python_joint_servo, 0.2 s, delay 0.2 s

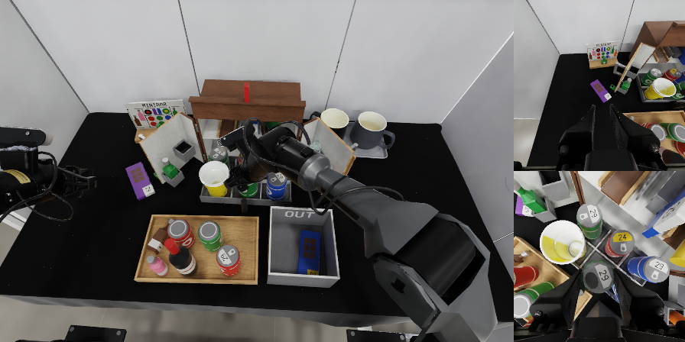R joints 38 111 -88 -2 48 2, 377 -17 108, 34 26 -90, 61 -79 0, 50. L joints -4 57 -52 1 44 -2, 296 297 222, 68 -2 -73, -3 -100 0, 23. Camera 21 -49 638, 57 1 -82, 2 -100 0
right.servo_j([0.662, 1.939, -1.540, -0.030, 0.846, 0.031])
right.gripper.move(0.050)
left.servo_j([-0.074, 1.001, -0.908, 0.017, 0.768, -0.030])
left.gripper.move(0.023)

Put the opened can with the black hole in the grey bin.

right.servo_j([0.666, 1.924, -1.554, -0.035, 0.843, 0.037])
right.gripper.move(0.045)
left.gripper.move(0.024)
